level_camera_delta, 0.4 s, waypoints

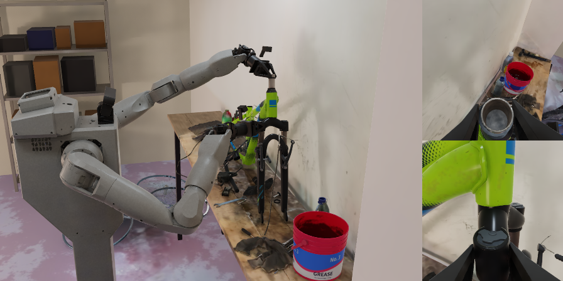R 221 651 1969, 86 2 51, 51 -22 -83, 35. L 273 441 2055, 59 35 -73, -73 -15 -66, 34. Base. Camera 1067, 0 34 94, 100 0 0

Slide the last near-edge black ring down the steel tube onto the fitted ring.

R500500500500500500493 L500508498501500501466 B500500500
